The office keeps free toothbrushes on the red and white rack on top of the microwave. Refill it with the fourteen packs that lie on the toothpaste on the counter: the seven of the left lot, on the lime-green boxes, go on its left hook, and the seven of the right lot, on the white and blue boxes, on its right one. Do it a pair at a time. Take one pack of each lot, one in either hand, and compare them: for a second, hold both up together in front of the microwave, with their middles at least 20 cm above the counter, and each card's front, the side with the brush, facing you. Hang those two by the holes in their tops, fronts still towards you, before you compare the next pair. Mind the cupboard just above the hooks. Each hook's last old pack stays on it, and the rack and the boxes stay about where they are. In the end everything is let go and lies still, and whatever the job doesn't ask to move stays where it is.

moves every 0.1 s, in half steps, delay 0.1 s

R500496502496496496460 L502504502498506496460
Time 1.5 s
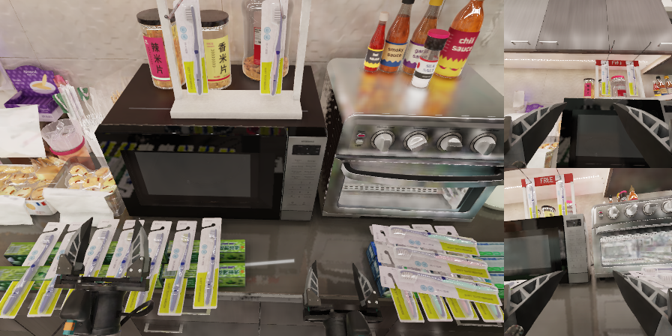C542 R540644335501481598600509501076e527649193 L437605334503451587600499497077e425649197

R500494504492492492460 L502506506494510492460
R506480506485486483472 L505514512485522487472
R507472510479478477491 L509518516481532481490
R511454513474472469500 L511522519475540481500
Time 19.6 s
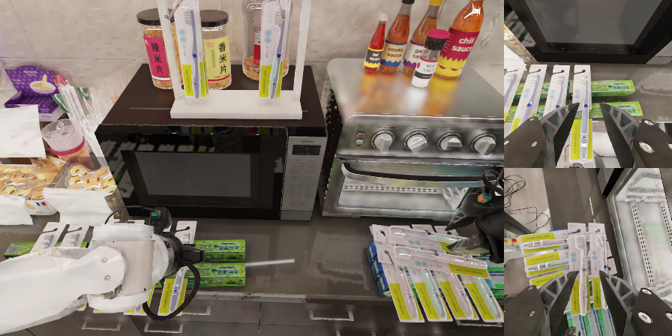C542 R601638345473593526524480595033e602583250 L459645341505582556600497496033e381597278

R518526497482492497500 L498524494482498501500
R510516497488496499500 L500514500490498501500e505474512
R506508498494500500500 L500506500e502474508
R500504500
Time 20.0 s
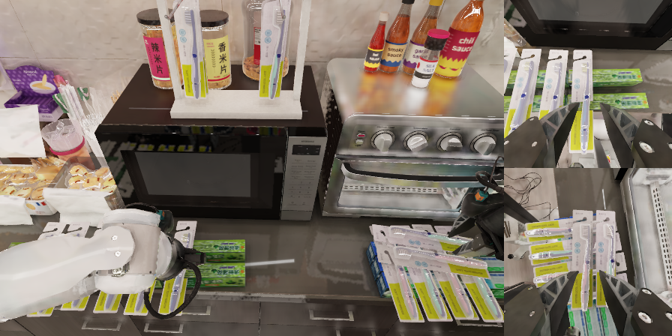C542 R604643345474595514519491598033e598583261 L458649339504589546600497497033e382595280

Re498490500
hold
hold
hold
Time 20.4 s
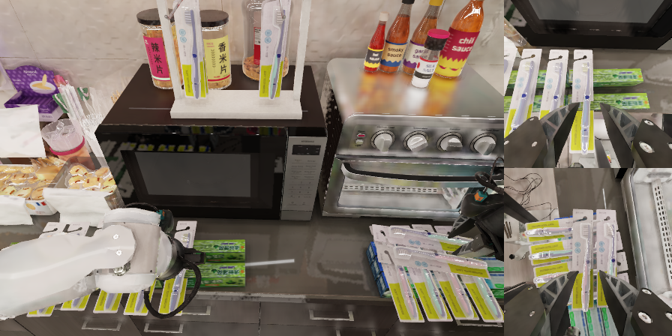C542 R604643345474595513519492598033e597582261 L458650339503589546600497497033e382594280

hold
hold
hold
hold
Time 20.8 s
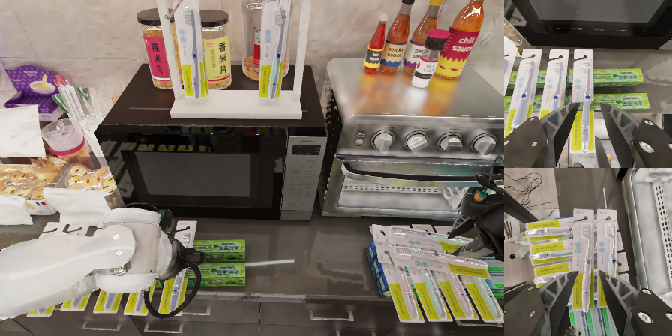C542 R604643344474596513519492598033e597582261 L458650339503589546600497498033e382594280

hold
hold
R500514500498498498500 L500514498
R502528500 L500526498500498502500
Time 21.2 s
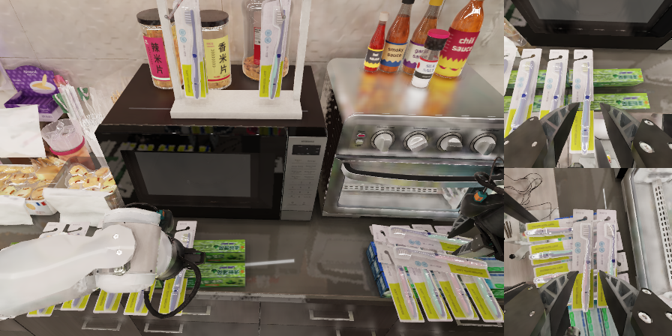C542 R604643345474596513519492598033e597582261 L458650339504589546600497498033e382594280

R502542500 L498538496
R504548498496500498500 L498542498e502496504
R500540496 L498538498e502490504
R500530498 L496526500
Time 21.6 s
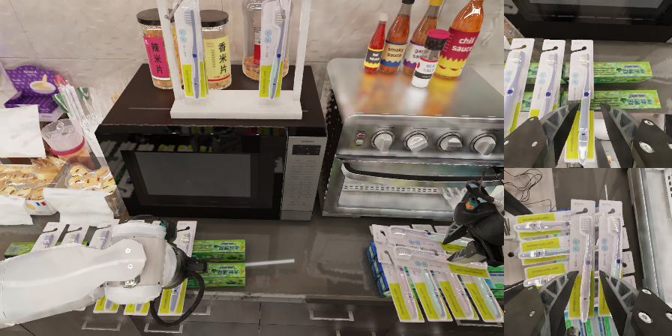C542 R604651345475596512518493598033e597584263 L459657339503589546600498498033e382595281

R502520498 L496520498
R502514498e498490502 L496522494
R500506498500500500467e498486500 L496520492494498502467
R504500498500500498467 L494520492494498502466e502494504
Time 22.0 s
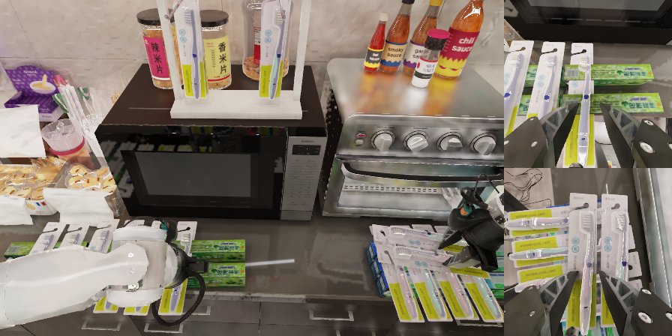C542 R604655345474596511518493598027e596584263 L458658340502588548600498499028e382594281

R500500498500500500480 L501520490494500500479e500492502
R502500498500500500480 L507520484494502498500
R502500498500500500480 L507520482494502498500
L505520484494502500500
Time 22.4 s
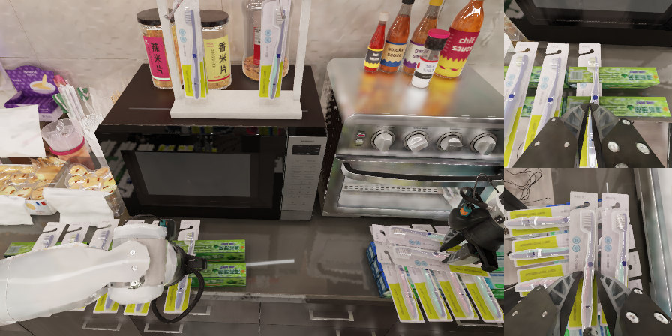C542 R604655345475596511517493598020e596583263 L457658341501587549600499501000e382593281

L505520482494504500500
L505520482494504500500
L505520482494502500500
L503520482494502500500
L503520482494504500500
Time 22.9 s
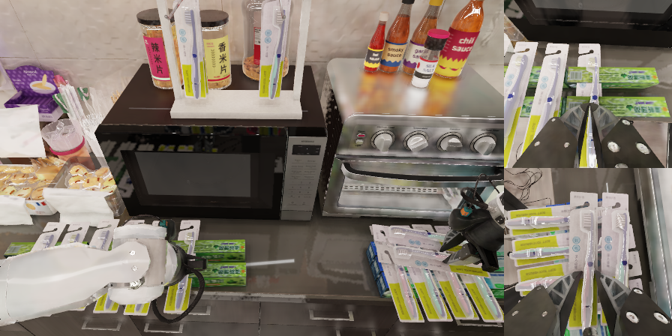C542 R604654345475596511518493598020e596583263 L457658341501587549600498501000e382593281

L503520482494504500500
L503520482492502500500
L503520482492502500500
L503520482494502500500
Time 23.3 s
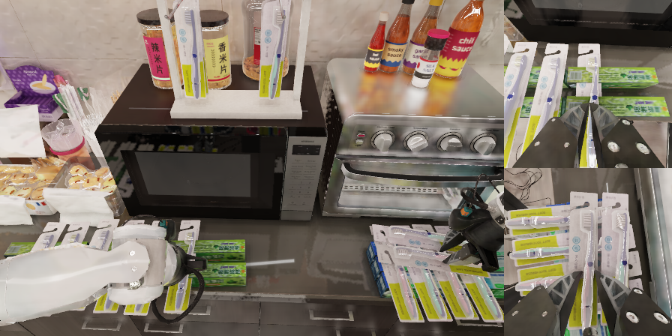C542 R604654345475596511517493598020e596583263 L457658341501587549600498500000e382593281

L503520482494502500534
L503520482494502500534
L497520484492502502525
L489520487492500504508
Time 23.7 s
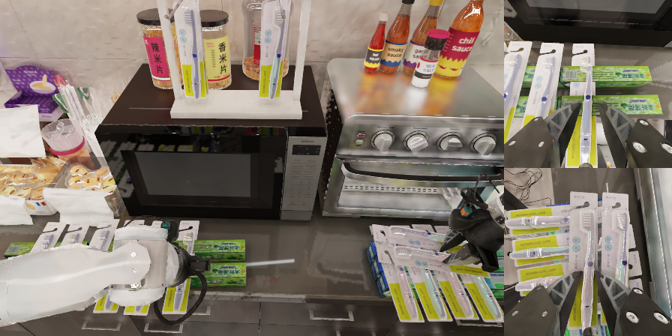C542 R604654345475596511517493598020e596583263 L460658341504587549600497498031e383593281

L487520487494498502500
L487520487494498502500
L494510492
L500500500
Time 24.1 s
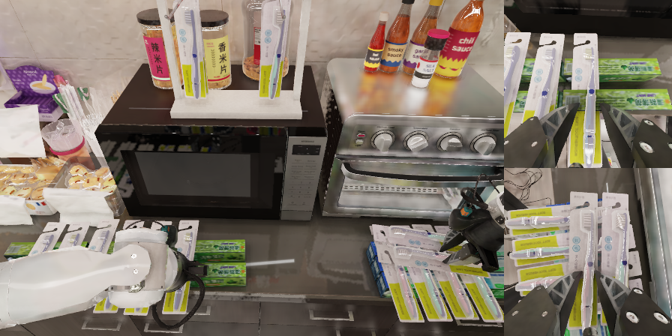C542 R604654345475596511517493598020e596583263 L458661339502589546600498499034e382594281

hold
L500492500
L500484500
L500468502
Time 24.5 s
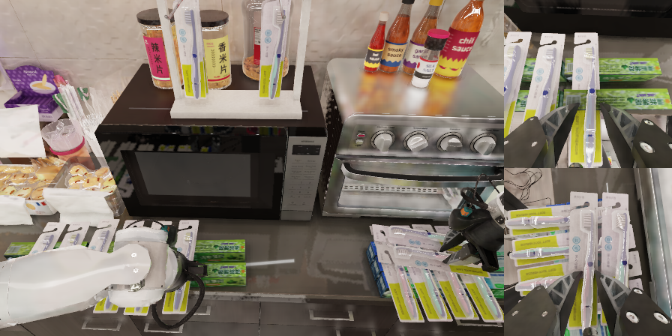C542 R604654345475596511517493598020e596583263 L458660339502589545600498499034e382593281

L500458502
L500456502e500466502
L500460500e500464502
L500476500
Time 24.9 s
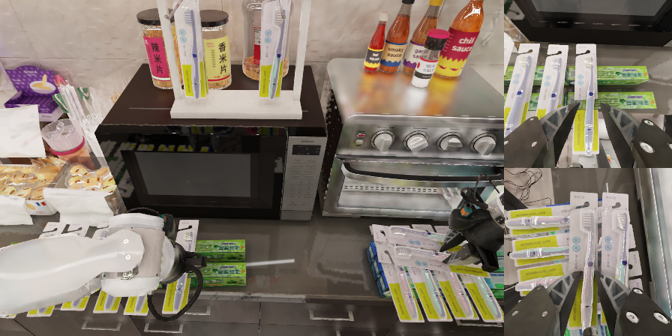C542 R604654345475596511517493598020e596583263 L458652339502589545600498499034e382589281

L500488500
L500494498
Le500488502
Le502490502
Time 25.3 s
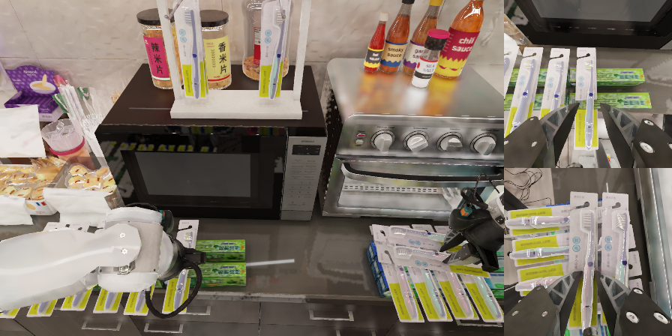C542 R604654345475596511517493598020e596583263 L458650339502589545600498499034e382587281

hold
hold
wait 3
L504514502
L508528504500498500500
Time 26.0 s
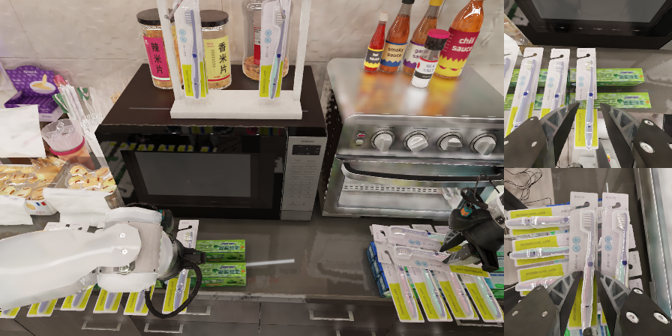C542 R604654345475596511517493598020e596583263 L458650339502589546600498499034e382586281

L508542502
L508544504
L504538502e506498508
L500530500498498500500e504494506
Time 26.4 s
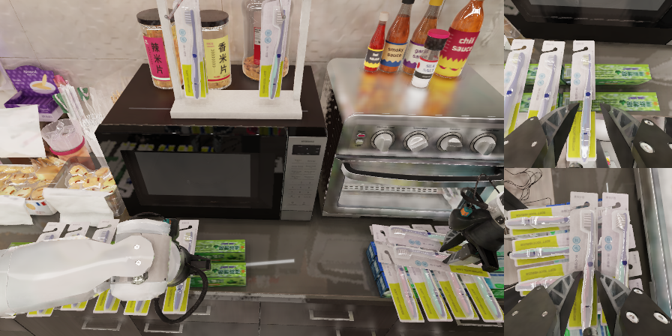C542 R604654345475596511517493598020e596583263 L460658339502589545600498500034e384588283

L498516502
L500510502
L500504500500500500466
L500502500500500500466
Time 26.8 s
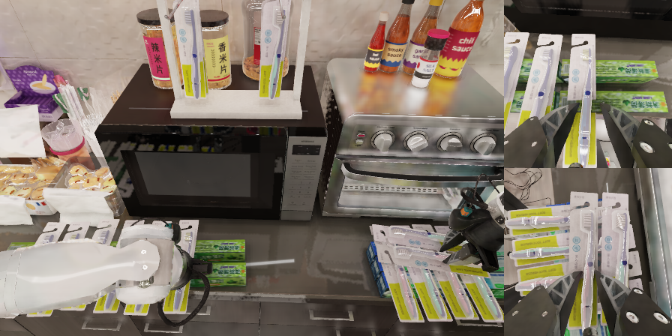C542 R604654345475596511517493598020e596583263 L460661339502589545600498501027e385588284

L500502500500500500480
L500502500500500500480
L500502500500500500480
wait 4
R500492500 L500494500
R500486500 L500490500
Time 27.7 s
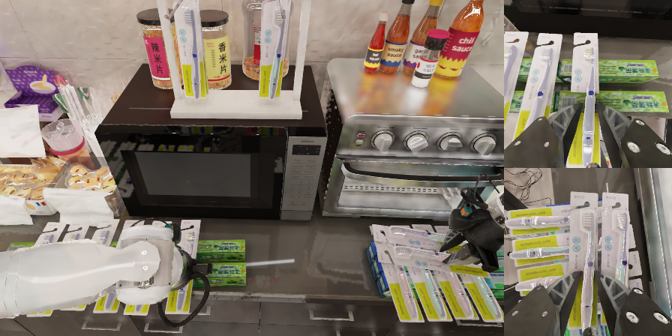C542 R604654345475596511517493598020e596583263 L460661339502589545600498501021e385588284

R498468502508494502490 L498476500
R496456502516490501490 L498464502
R474446505534488502490 L504446504514514503490
R448442507548486505490 L508438500528526508490
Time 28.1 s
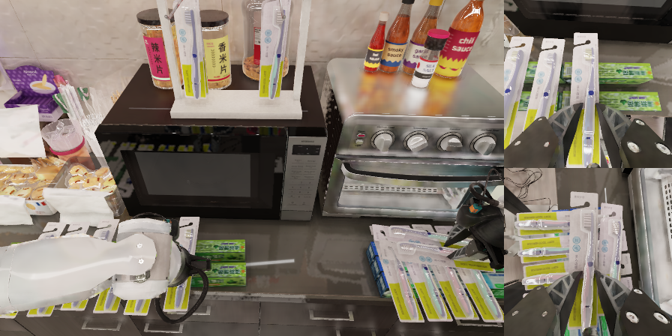C542 R603648345474595519513484598020e599582257 L460656339502589546600498499021e384586283

R422444502549492509490 L512442497534526506490e479478477
R406448505547502511490 L514452499534524502490e479484475
R394452506543508516490 L512462503534518500490
R390456504541514520490 L514466505534516498490
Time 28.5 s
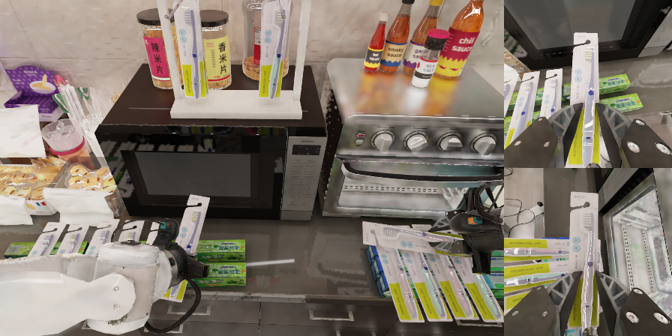C542 R589637347468580550515452586020e606584236 L462644340509575566598504482021e380583278

R388460506537518524490 L515472509534514496490
R390466504533518526490 L511476511534512494490
R392472504529520526490 L509478514532510494490
R396478504528522529490 L507478516532508492490
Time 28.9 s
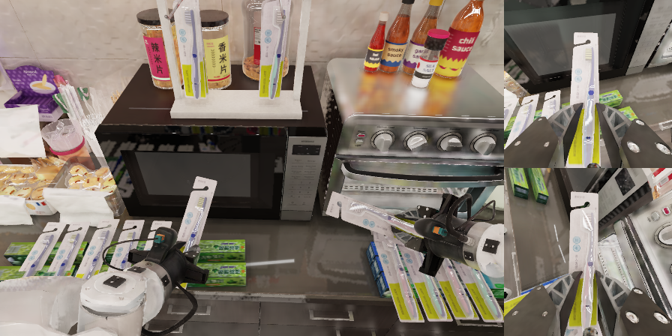C542 R568627350465556575537435566020e607587223 L465638343518554582596507474021e376585274

R400480503526520531490 L507476520532506492490
R406484501522520533490 L505478520532504492490
R408484505520520533490 L505476524534504490490
R408486505520518533490 L503476524534502490490e500530498
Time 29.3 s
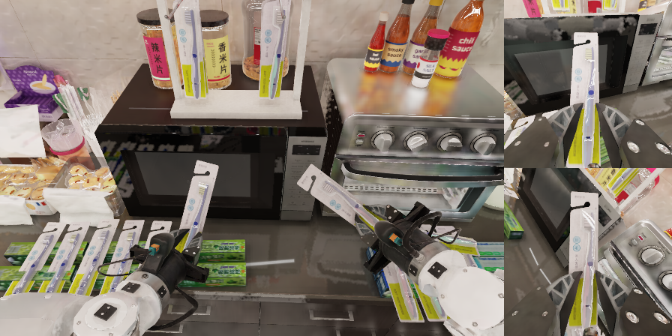C542 R549621352470531590563435543020e606587225 L467632347525531592595507471021e375589272

R412486505520518535490 L499472526534500490490e506530504
R414488505518518537490 L500466528535498488490
R414488507516518541490 L498462528535494488490
R416488507516520543490e462548618 L497462526534492490490
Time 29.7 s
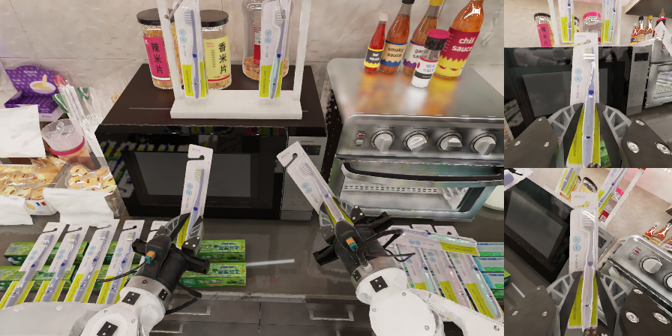C542 R533615354480508598584451521020e604589242 L467624353526504596596506473021e377594274

R418486508517520547490e446566619 L497454524533488488490
R420484510517520553490 L495452522531486488490
R433486512512518545490 L497456516523486489490e525538517
R442490509508516538490 L495460514518486491490e521542509
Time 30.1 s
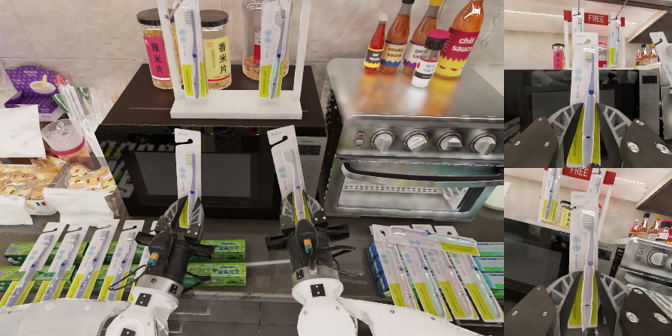C542 R517611356496491599598482502020e594599265 L467615357517479596598503483021e382599280

R464492508505510526490e450554537 L497470510512490493490
R474496505503504516490e469550512 L496480506508492496490
R496500504500504508490 L498492502
R496498500 L500496502e500512496
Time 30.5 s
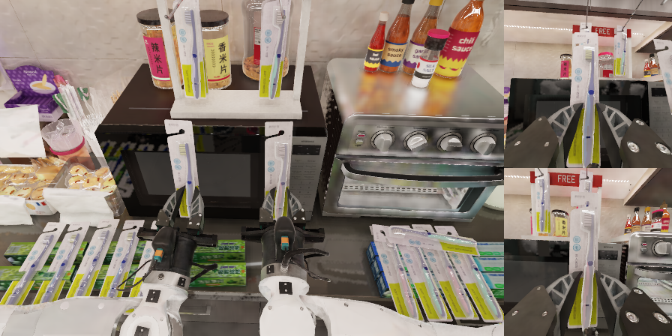C542 R511610357504488599600499496020e584608273 L466610358510472595599500490021e385604281

L498496502e498510492
L498496502
L498496502
hold
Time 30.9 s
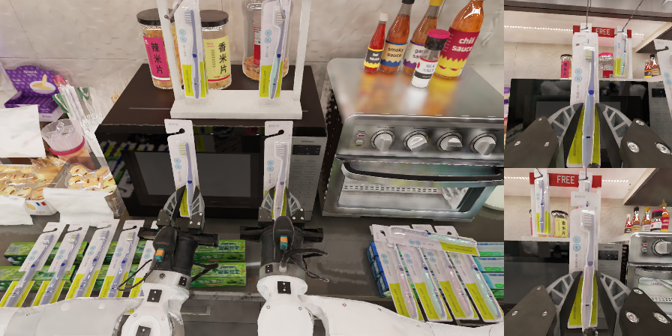C542 R511610357504487599600499495020e584609273 L466610358510472595599500490021e385605281

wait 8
R496484502502496498490 L498484502502502498490
R494468504504492496490 L494466502502504496490
R494428504510484495490 L490426503508508492490
R492398506514478495490e534476470 L490398503511512489490e468484468
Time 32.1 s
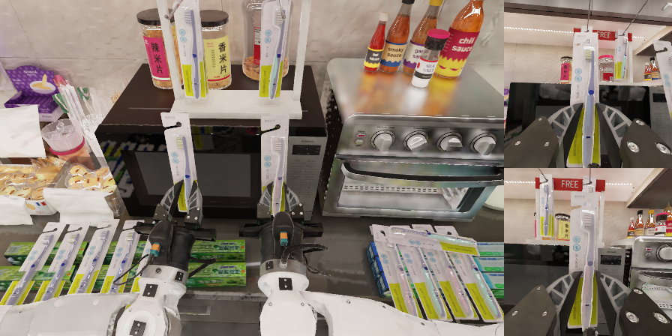C542 R509605358499485599600497500020e585607273 L465605359511470595599498488021e383604279

R496374504520482501490e529482472 L496380502516512493490e474488471
R502374502520486507490 L502378502518508497490
R504382506514494507490 L508384506514504501490
R511386509509500510490 L511396509508502504490
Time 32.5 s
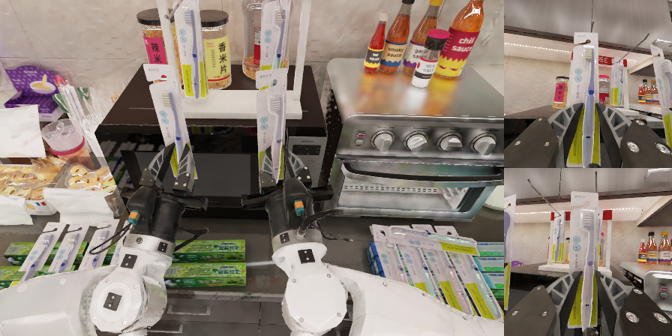C542 R508582359488474596599497512020e590602269 L465581360516460590598497481021e379599276

R505408512502502506490 L509416512502502504490
R503426512498504502490e485490521 L507434512498500504490
R500452508496504502490e487498517 L504456508e504498506
R502470504 L504472504e504504506
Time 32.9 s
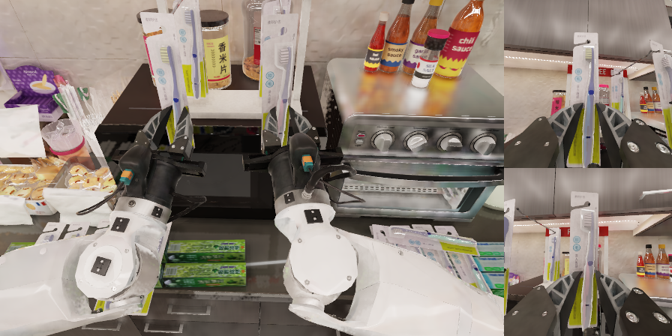C542 R509564361491473596600501510020e589597272 L466564363518459589598501481021e379594277

R500488504 L502492504
R500494502
hold
hold
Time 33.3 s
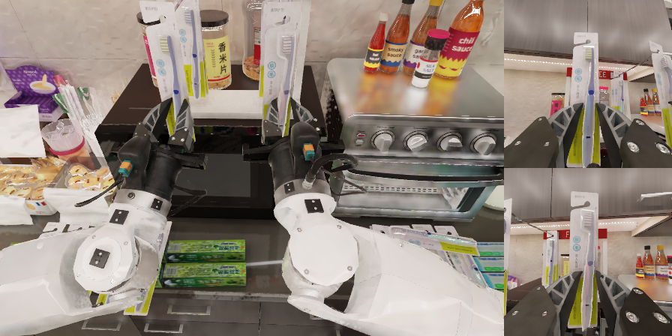C542 R509562362491473596600501509020e588597273 L467563363518459590598500481021e380594278

hold
R498500504498502500490 L500500504
R499500510 L501500510498500500490
R499498516 L501500516
R501500520 L501498518
R501506520 L499504520
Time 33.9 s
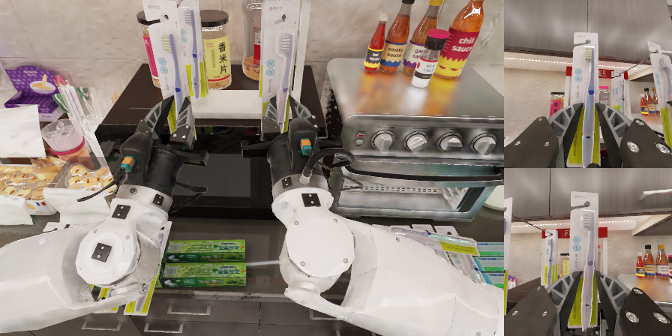C542 R509563364492475596600501508020e587597274 L467563366518460590598500481021e380594278

R501510520 L499508522
R499512526 L501510526
R500510532 L502512530
R501506548500504500490 L500506546
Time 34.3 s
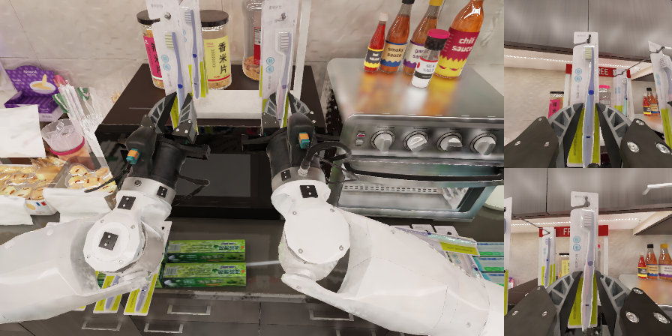C542 R509564369492474596600501509020e585597276 L467564370518460590598500481021e382595280

R501504560500506500490 L499506560500496500490
R502502582500508500490 L498502582500490500490
R505500600500510500490e446514541 L503500598500490500490
R505502594500510500490e446516537 L501502592500492500490e550520537
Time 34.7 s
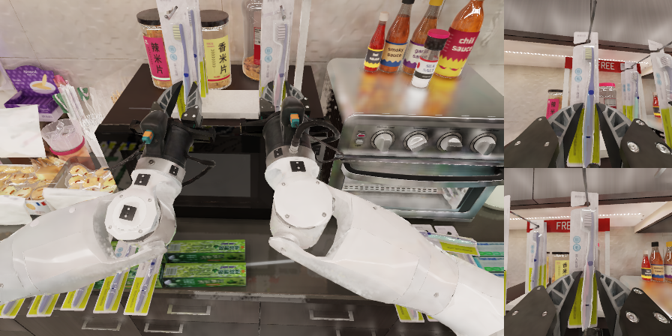C542 R509564383496474596600501505020e579598281 L468565385515460590599500484021e388596286

R506506582500508500490 L496502578500492500490e544522530
R507502556500506500490 L495502554500494500490
R506500534 L498500534
R501500514 L499500514
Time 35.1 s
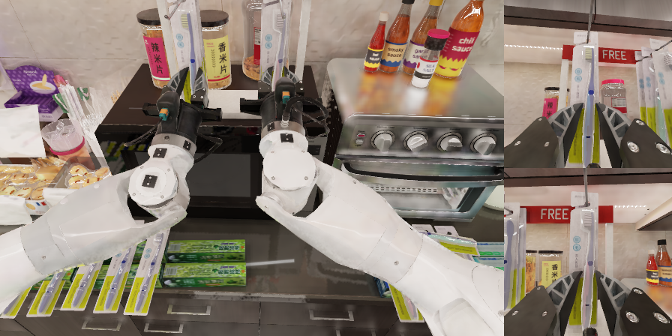C542 R510565397500474597600501500020e571599287 L468565399511460591599501488021e395598291

R500500504
hold
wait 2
R498500500500502500514 L500498500500500500515
R500500500500502500514 L500498500500500500515
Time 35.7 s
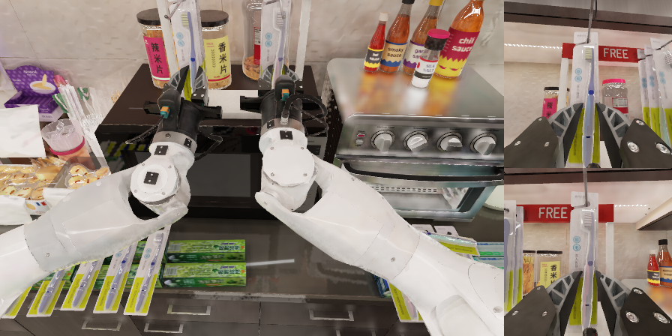C542 R510564399501474597600501499021e570599287 L467565400511460591599501489021e396598292

R500500500500500500511 L500500500500500500512
hold
hold
hold
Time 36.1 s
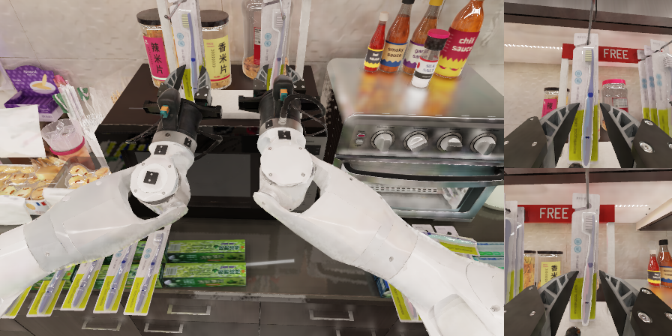C542 R509564399501474597600501499033e570599288 L467565400511460591599501489034e396598292

hold
R502500492500500500513 L500500494
R499500484500500500513 L499500490
R498502468497500490507 L499502478
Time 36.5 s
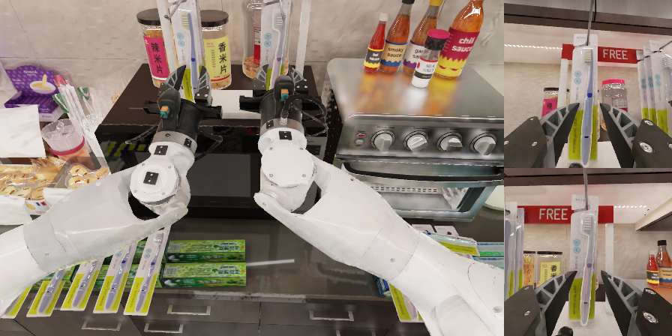C542 R510564398501474596600501499042e571598287 L468565399511460591599501488034e396598292

R498504454495500480500 L498502466
R507512446493498450500 L497514452486502501500
R511518439490498424500 L493524444472506500500
R533532438490500418500 L489534443468506500500
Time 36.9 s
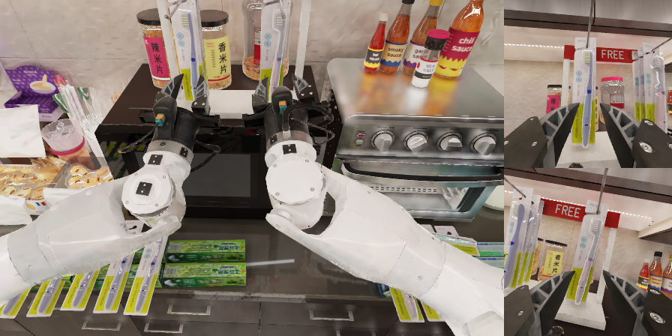C542 R512568387494481598594466499045e581594279 L467569390512470595599499487034e390597288

R535538436492496420500e574470428 L487542445468504502500
R551552439494496422500e572476416 L485552449468504502500
R555558441494496424500 L483556453470504502500e470508468
R563564447494496428500 L482562455470502504500e474512469
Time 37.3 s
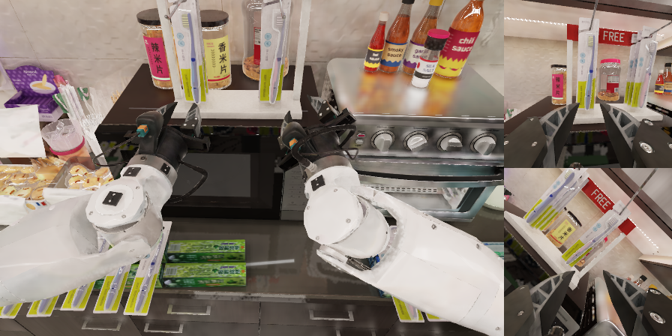C542 R520576376484491598565424504045e594588266 L464578381515491598599498485034e383596281

R563562449494496432500 L482562457470500504500
R570566454495496436500 L480560457470500504500
R570564456497494438500 L480564457470500504500
R576568462495494438500 L478566459470500504500
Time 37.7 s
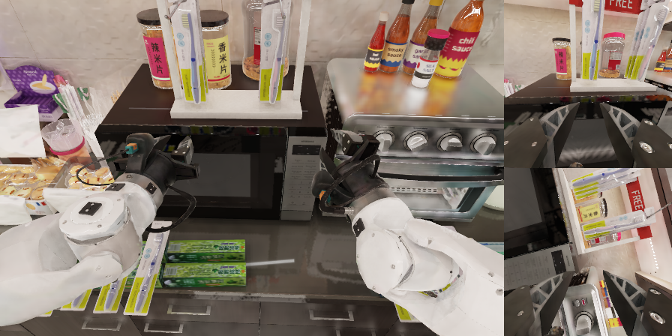C542 R536591365479505598513401508045e604584244 L460593371515517597599497485034e378596275

R576570466495492440500 L478566459470500504500
R582570470495492440500 L476566459470498504500
R589572473493492440500 L478566459470498504500
R593572479493492440500 L478566459470498504500
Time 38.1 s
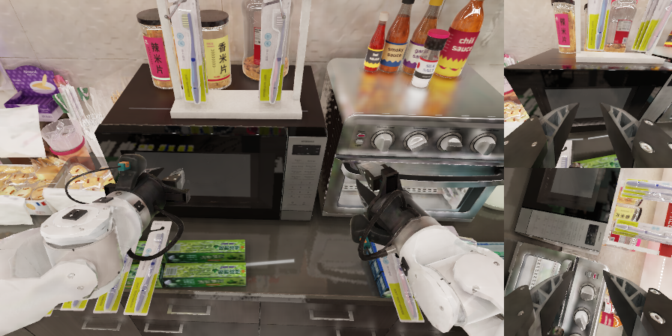C542 R549603359477517596473404510045e607586229 L456606364515536592599496486034e374595270

R597574483493492440500 L476566459470498504500
R600576489489490441500 L476566459470498504500e489508481
R602574494487488441500 L474566459470498504500e491508482
R604570504485488441500 L476564459470498504500
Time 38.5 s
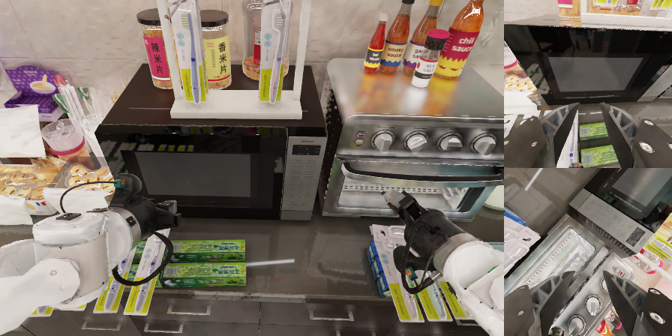C542 R568619355479533592432427511045e606588221 L451621355512556582599495488034e372595266

R605568510481488441500 L474564459470496506500
R599562523477488443500 L474568459468496504500
R596556533473488445500 L472570459468496504500
R584546542465490452500 L470566464468494506500
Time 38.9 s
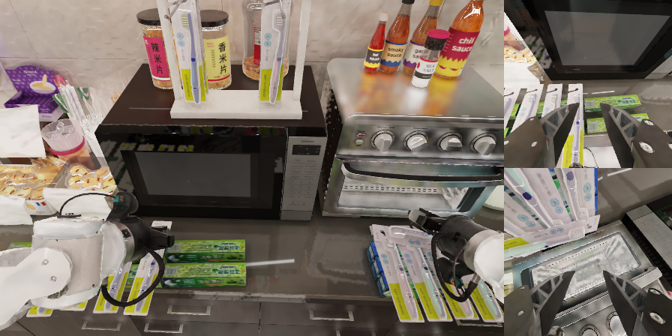C542 R592635358491557582405470511045e606586228 L446636345509576565600496491034e371596264

R575540546460494458500 L474566463468494504500
R550522541464502470500 L483556473472496504500
R532512528469508480500e482508579 L485546479476496503500
R513504515479508489500e485512553 L491530488486496501500
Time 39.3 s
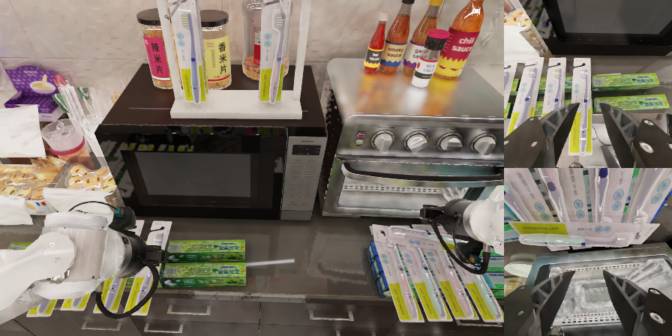C542 R603642365507578562401498515045e604585244 L442647339505587548600497495034e371596264

R503502512490506497500 L494520496490498501500
R502502504494502498500 L498510498
R496498504
hold
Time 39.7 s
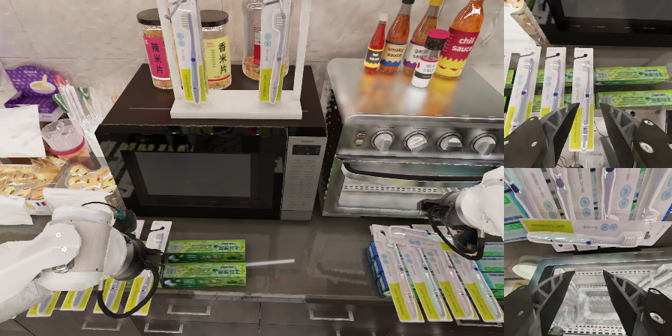C542 R604643366510581558402500518045e603586249 L441650339505589544600497496034e372597265

R496498502
R496498502
hold
hold
hold
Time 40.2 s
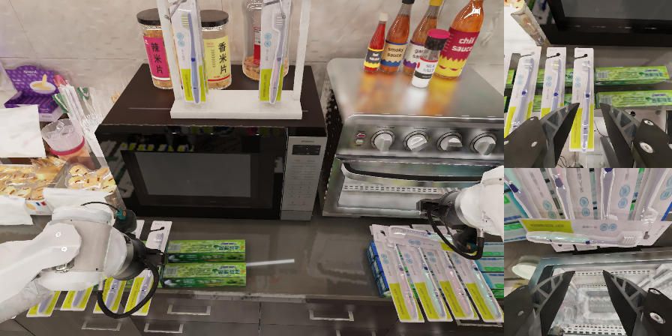C542 R604643366510581558402500517045e603586249 L441650339504589544600497496034e372597265

R500512498
R500526496
R500542496
R502552494
R502546494
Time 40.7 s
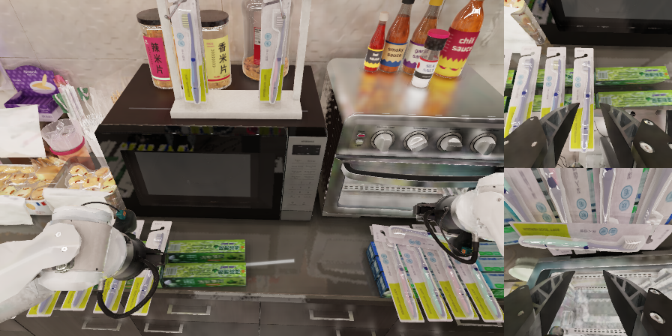C542 R603647366510581558402500517045e603586250 L441650339504589544600497496034e372597265

R502536494
R500522498
R500516498
R500508494
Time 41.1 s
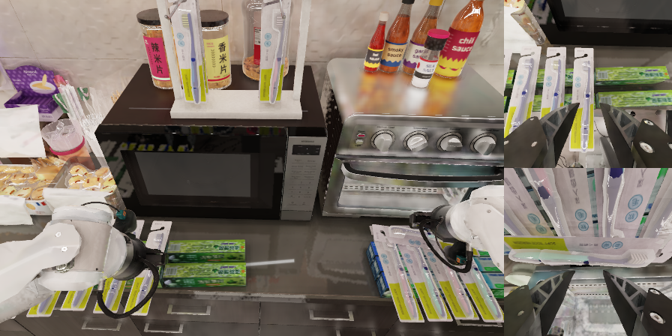C542 R603653366510581558402500518045e603588249 L441650339504589544600497496034e372597265

R499506486
R496504466
R495504450
R491506444
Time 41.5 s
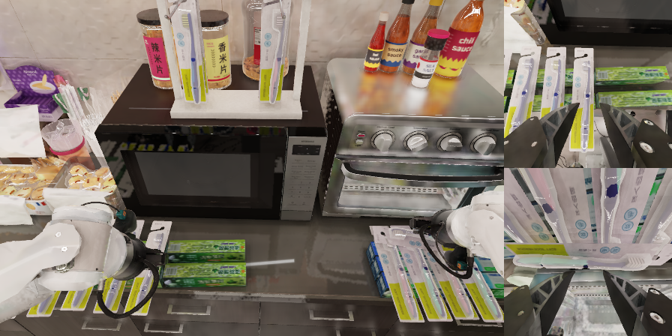C542 R602653360510581558402500518045e604588245 L441650339504589544600497496034e372597265

R489506443
R489506451
R492506460
R495502476
